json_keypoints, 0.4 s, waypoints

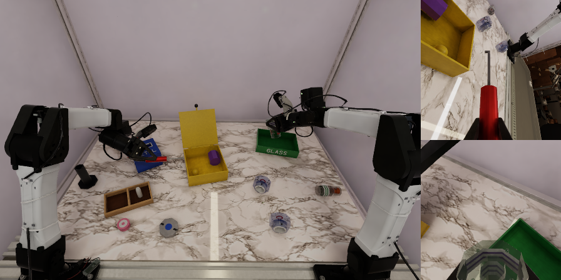R 515 -265 173, 65 50 -57, 58 -81 -4, 50. L 325 194 141, -26 -91 -32, -54 -14 83, 18. Camera -163 4 643, 76 -1 -65, 0 -100 2
{"right": {"points": [436.7, -325.0, 241.4, 494.6, -236.7, 174.5, 535.6, -293.5, 171.7]}, "left": {"points": [356.1, 302.8, 179.7, 314.5, 191.0, 156.6, 335.2, 196.3, 125.1]}}

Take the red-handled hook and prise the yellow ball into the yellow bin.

{"right": {"points": [508.0, -370.9, 232.0, 571.9, -339.9, 134.3, 576.6, -367.0, 132.7]}, "left": {"points": [356.1, 302.8, 179.9, 319.4, 192.3, 149.4, 330.2, 195.1, 132.8]}}
